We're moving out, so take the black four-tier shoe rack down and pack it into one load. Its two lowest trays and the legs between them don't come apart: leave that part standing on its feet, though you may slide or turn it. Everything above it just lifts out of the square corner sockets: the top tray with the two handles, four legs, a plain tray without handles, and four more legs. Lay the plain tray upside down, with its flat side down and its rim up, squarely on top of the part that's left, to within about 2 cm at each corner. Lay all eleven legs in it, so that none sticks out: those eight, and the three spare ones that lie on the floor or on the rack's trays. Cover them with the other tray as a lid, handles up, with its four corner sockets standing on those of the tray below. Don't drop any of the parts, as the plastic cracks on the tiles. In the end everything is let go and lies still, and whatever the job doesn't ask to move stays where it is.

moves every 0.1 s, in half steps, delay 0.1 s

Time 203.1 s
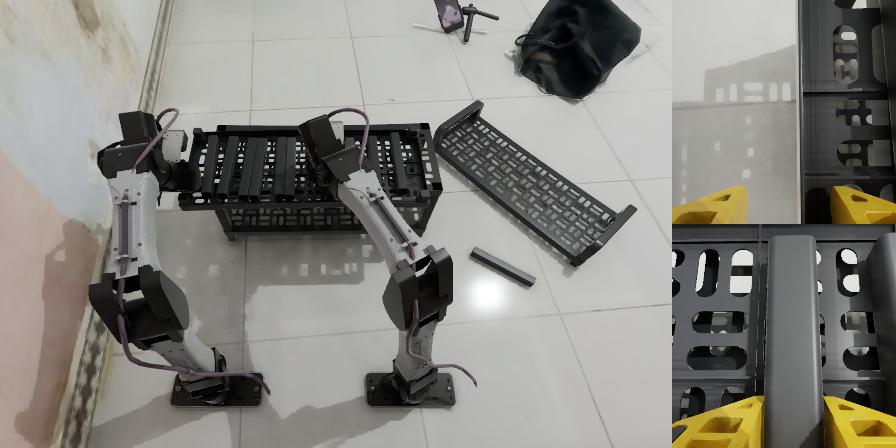C559 R494678397498576565600499503022 L414682390502585553600495503035

hold
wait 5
R503502501500502500514
R503502501500502500507
hold
hold
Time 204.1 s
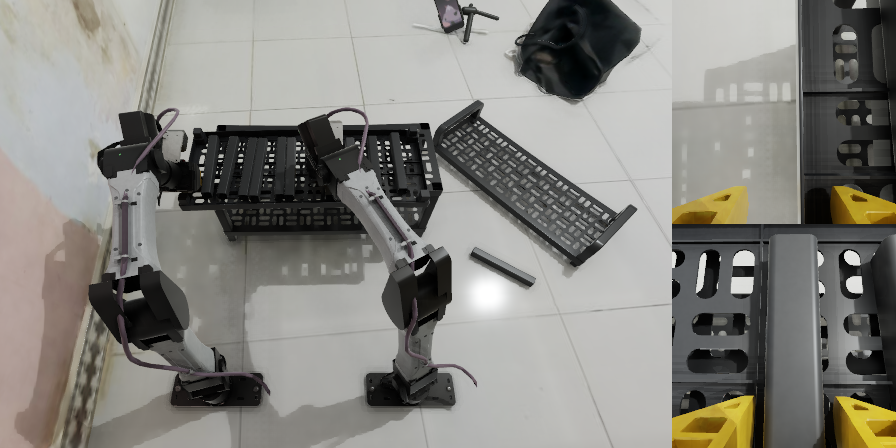C559 R494678397499576565600499504031 L414682390502585553600495503035

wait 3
R502490496
R501480494
R501462490
R495446489
R503432482504504502500
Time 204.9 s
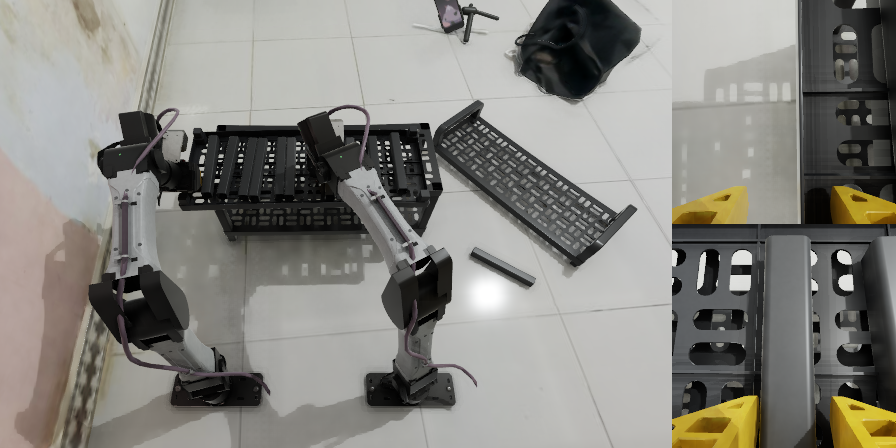C559 R495675396499577564600498504030 L414682390502585553600495503035

R511424476507508503500
R535416466510518508500
R559410455515526512500
R578430451512534511505
R589440450513538513505
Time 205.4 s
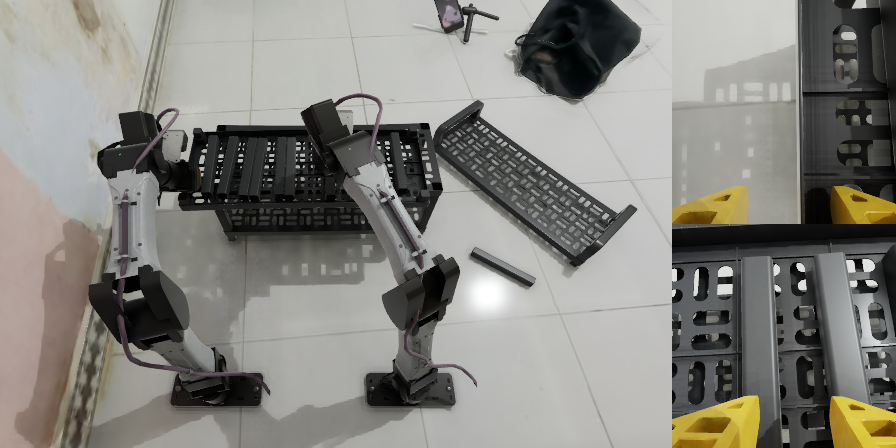C559 R500664391504577564600499496031 L414682390502585553600495503035

R594466454508538509500
R595490459504540507500
R591496461502540506500
R580494466504536507500
R583490466507538507506
